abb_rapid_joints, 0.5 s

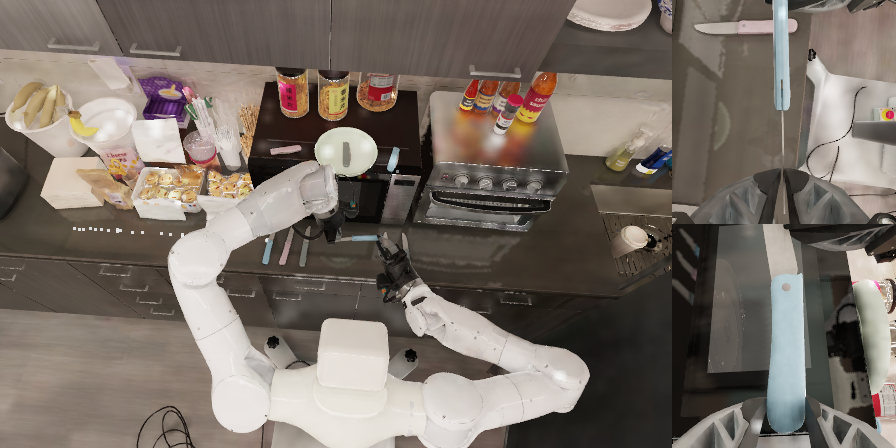R joints -28 -19 -3 -130 -14 27 -20, 459 -64 200, 83 55 0, 5 -7 100, 19. L joints -35 -60 29 -85 -61 49 -65, 445 51 215, 0 -26 -97, -99 -13 4, 1. Camera -84 34 1216, 50 3 -87, 10 -100 2
T_ROB_R: MoveAbsJ [-27.8,-18.8,-2.7,-130.0,-13.6,27.5,-20.3], vmax, fine, tool0;
T_ROB_R: g_MoveTo 19.1;
T_ROB_L: MoveAbsJ [-35.2,-60.4,29.0,-84.6,-61.1,49.2,-65.4], vmax, fine, tool0;
T_ROB_L: g_MoveTo 1.4;

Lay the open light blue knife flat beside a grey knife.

T_ROB_R: MoveAbsJ [-22.9,-17.1,-3.0,-132.4,-19.1,29.8,-10.3], vmax, fine, tool0;
T_ROB_R: g_MoveTo 0.0;
T_ROB_L: MoveAbsJ [-39.6,-66.9,35.3,-81.4,-63.8,48.4,-67.3], vmax, fine, tool0;
T_ROB_L: g_MoveTo 0.0;
